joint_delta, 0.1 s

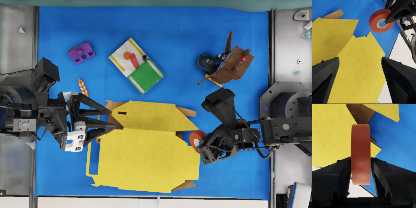R joints 9 -17 39 18 47 60, -96 -152 164, -26 34 -90, 43 -80 -42, 20. L joints -7 -33 47 15 17 -73, -26 112 260, -2 -86 -52, -57 -41 71, 50. Camera 3 -3 722, 2 0 -100, 2 -100 0

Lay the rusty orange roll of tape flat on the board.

R440497477542460458480 L486528461534536407499
